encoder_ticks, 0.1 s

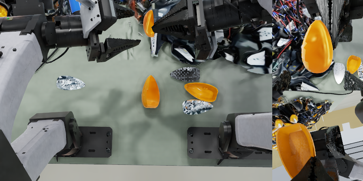R joints 3 83 52 -68 -70 96, 205 -16 187, -8 94 -33, -97 0 25, 3. L joints 4 66 32 -30 71 63, 212 37 169, 19 -94 -29, -98 -20 1, 61. Camera -36 2 704, 22 4 -97, 1 -100 -4
2078,2996,2643,1277,1249,3137,3,2094,2796,2413,1703,2857,2760,61

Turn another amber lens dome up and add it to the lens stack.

2081,2999,2633,1289,1208,3142,0,2094,2792,2405,1708,2864,2757,61
